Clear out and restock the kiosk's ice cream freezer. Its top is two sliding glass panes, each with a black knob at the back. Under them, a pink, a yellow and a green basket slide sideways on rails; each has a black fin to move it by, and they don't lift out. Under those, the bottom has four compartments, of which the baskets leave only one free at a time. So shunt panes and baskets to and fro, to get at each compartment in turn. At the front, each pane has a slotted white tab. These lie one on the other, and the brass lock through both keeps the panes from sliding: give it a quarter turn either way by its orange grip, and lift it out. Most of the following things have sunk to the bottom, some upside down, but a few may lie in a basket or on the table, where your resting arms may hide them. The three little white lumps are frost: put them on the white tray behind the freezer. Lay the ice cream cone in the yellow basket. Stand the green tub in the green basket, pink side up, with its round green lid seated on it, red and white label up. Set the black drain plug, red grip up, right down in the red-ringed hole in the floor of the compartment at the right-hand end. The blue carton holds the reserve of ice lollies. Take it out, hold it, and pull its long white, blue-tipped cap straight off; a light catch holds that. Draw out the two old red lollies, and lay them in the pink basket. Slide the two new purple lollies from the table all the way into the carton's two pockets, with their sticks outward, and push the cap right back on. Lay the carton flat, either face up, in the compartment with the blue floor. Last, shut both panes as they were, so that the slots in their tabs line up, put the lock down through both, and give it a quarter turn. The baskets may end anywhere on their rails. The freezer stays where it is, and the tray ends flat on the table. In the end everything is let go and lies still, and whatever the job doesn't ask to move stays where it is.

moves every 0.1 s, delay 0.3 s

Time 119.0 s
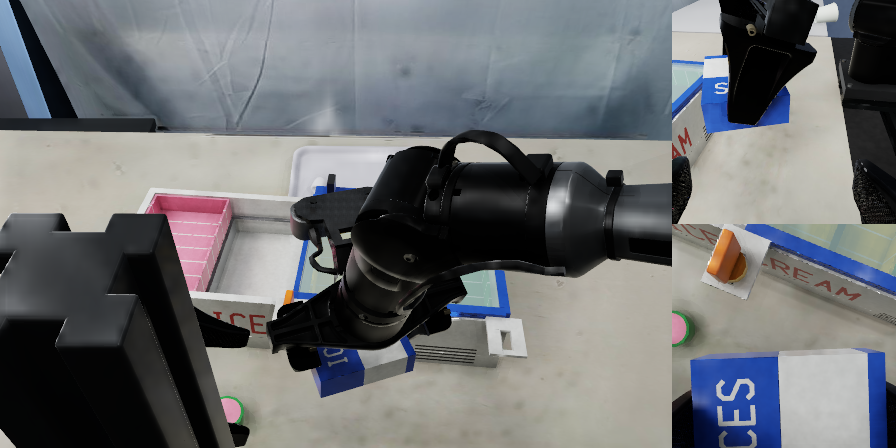C541 R504608332490595530596502528088 L480610324596528509509500400088

R500506494501508498490
R500505495501506498490
R501504496501506498490
R501503496501505498490
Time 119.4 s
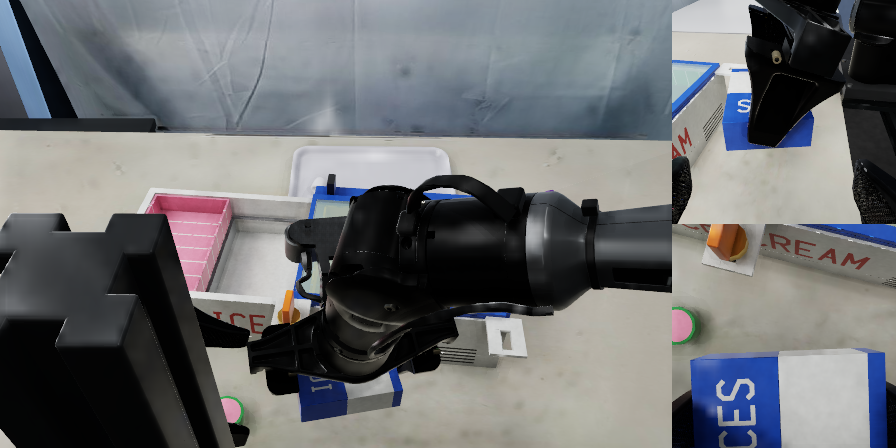C541 R502610328492595531599503517088 L480610324596528509509500400088

R500503497501505498490
R501502499502504498490
R501500501502503499490
R502499503
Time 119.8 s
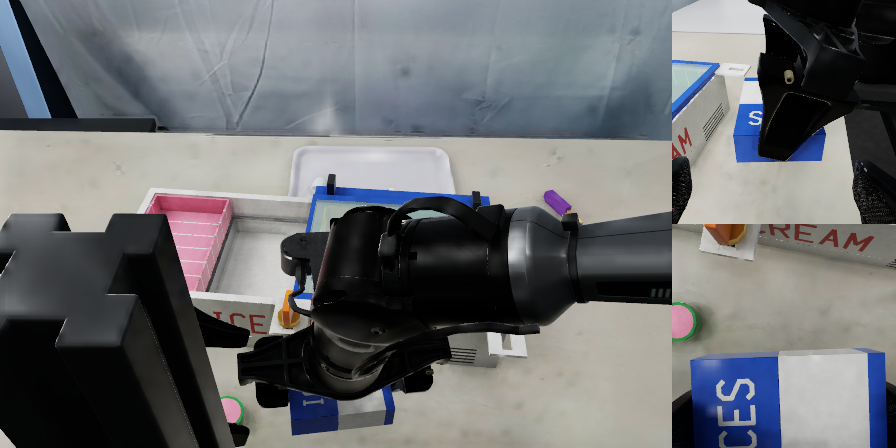C541 R500612325494595530599503510088 L480610324596528509509500400088

R502498504
R502499504
R503498504
R502499503
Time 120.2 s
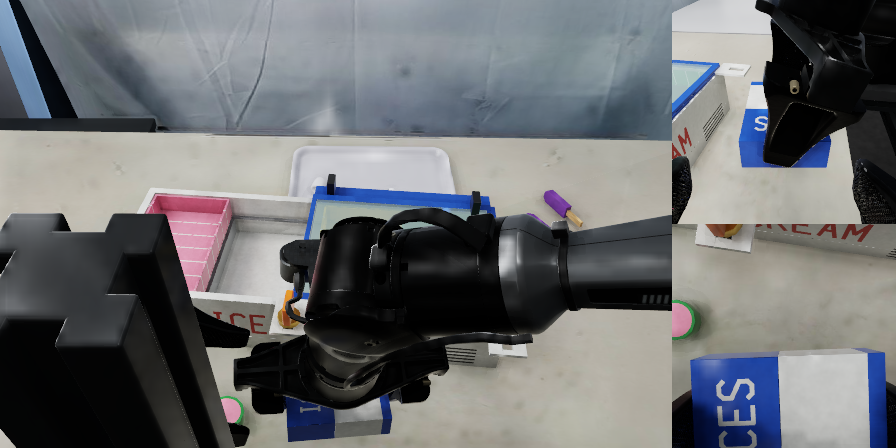C541 R500613324495595530600503507088 L480610324596528509509500400088

R502499502
hold
hold
hold
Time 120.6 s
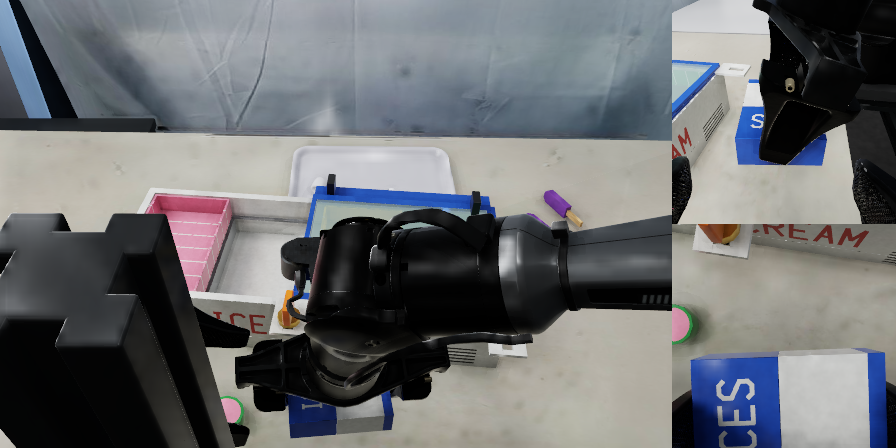C541 R500613324496595531600502507088 L480610324596528509509500400088

hold
L513505501
L523508501
L528509504
L519506509502497500500
L516505510502497500500
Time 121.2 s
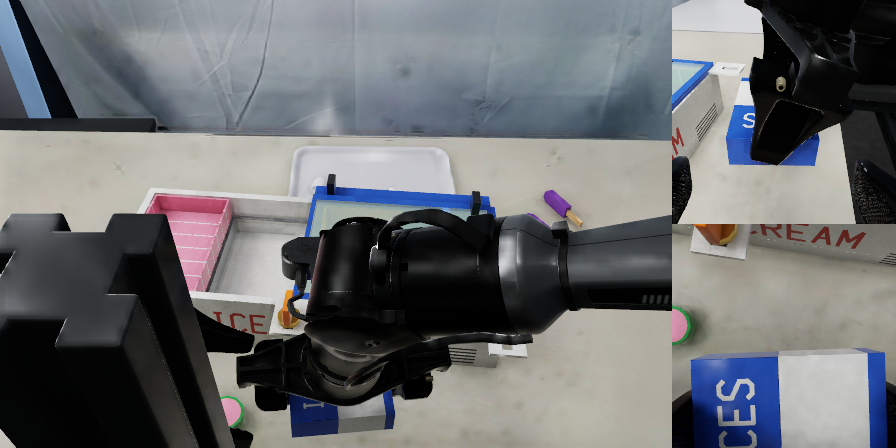C541 R501613325496595532600502507088 L482611322596528506507498400088

L515505508
L515505507
L513504507
L511503506
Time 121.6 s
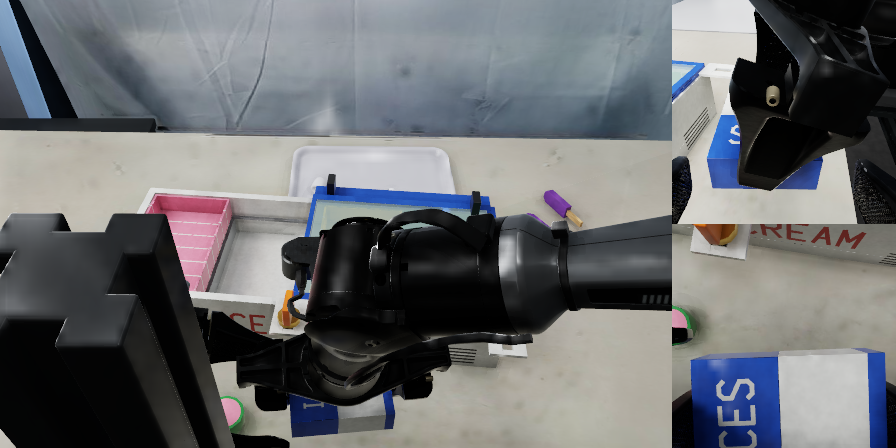C541 R501613325496595532600502507088 L489614322596527507508498400088

L510502506
L510501505
L510501505
L509501505
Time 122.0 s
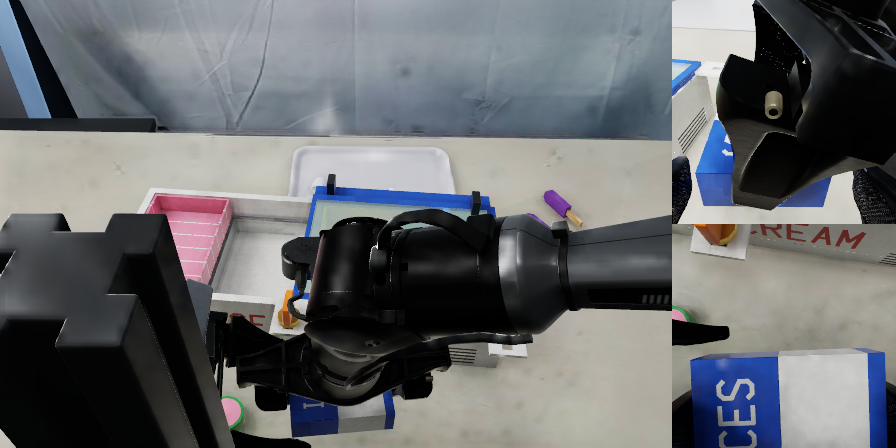C541 R501613325496595532600502507088 L493615323596528507508498400088

L506500505
L504499505
L502498504
L502498504
